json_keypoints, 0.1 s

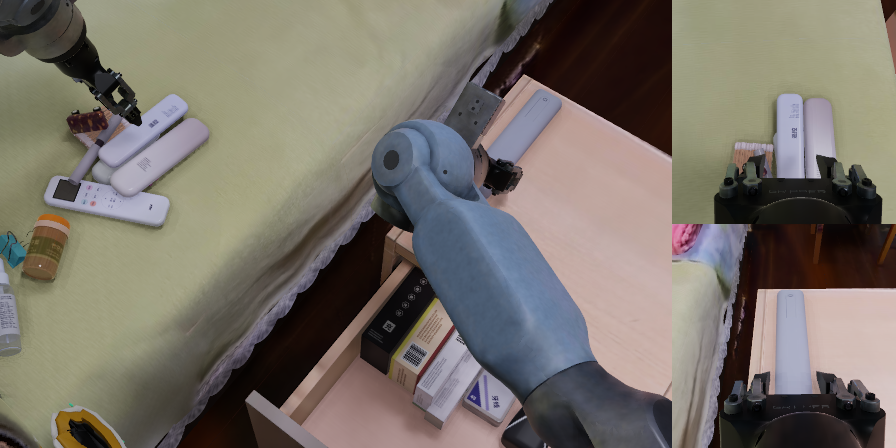R 714 -130 58, 63 -24 -74, -35 -94 0, 51. L 640 352 76, 22 -12 -97, -44 -90 1, 57. Camera 68 -113 958, 48 15 -87, 29 -96 0
{"right": {"points": [638.6, -102.1, 147.7, 726.3, -97.2, 58.5, 701.2, -163.7, 58.5]}, "left": {"points": [613.9, 366.1, 191.7, 623.6, 317.7, 75.8, 657.3, 386.8, 75.3]}}

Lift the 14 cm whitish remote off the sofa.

{"right": {"points": [638.9, -102.0, 147.9, 726.8, -96.6, 58.7, 701.3, -164.0, 58.6]}, "left": {"points": [622.4, 360.3, 183.7, 632.3, 312.0, 67.9, 664.9, 380.3, 66.9]}}
